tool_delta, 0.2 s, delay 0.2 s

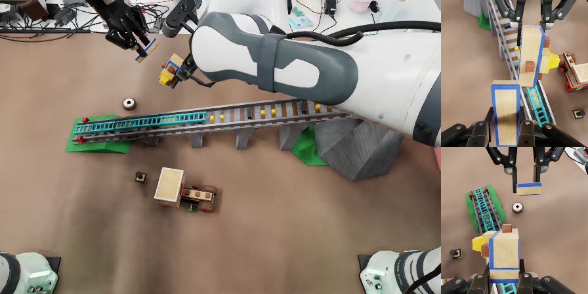R -84 529 484, -49 86 17, 40 5 92, 32. L -194 527 565, 52 82 -24, -35 -5 -94, 31. Camera 847, 2 89 45, 100 -3 0

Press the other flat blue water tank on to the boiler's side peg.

R513499502501504497469 L536536497499520504469
